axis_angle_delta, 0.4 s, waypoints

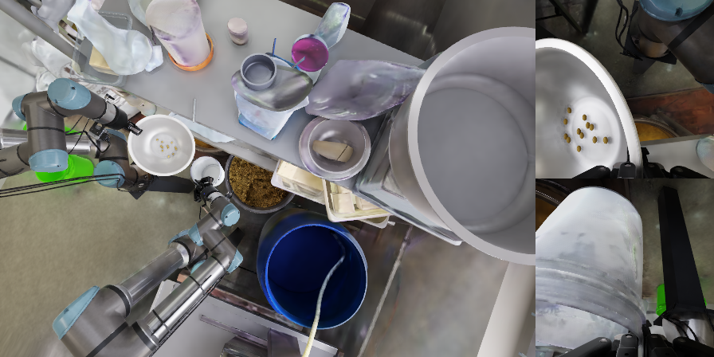R 235 18 155, -11 77 -63, -97 -21 -9, 7. L 246 287 329, 1 -2 -100, -21 98 -2, 5. Camera 413 -270 1187, 6 6 -100, 70 -72 0

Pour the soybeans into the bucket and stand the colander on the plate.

right position: -0.1 1.0 1.2; rotation: 0.02 -1.00 0.00 0.6; gripper: 0.0
left position: 0.4 -1.8 2.9; rotation: 0.98 0.17 0.03 10.0; gripper: 0.0
